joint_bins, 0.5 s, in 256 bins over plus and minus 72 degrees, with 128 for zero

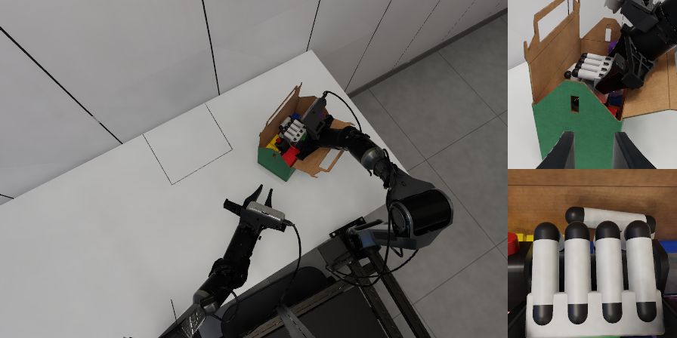R joints -12 85 -43 45 26 -73, 354 -315 149, 60 18 -78, 37 -93 6, 68. L joints -66 91 -49 -35 -26 30, 233 -105 255, 58 -77 -27, -80 -60 1, 21. Camera 79 19 1038, 27 -16 -95, -51 -86 0

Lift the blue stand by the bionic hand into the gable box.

127 131 131 139 125 116 70 128 128 128 128 128 128 54
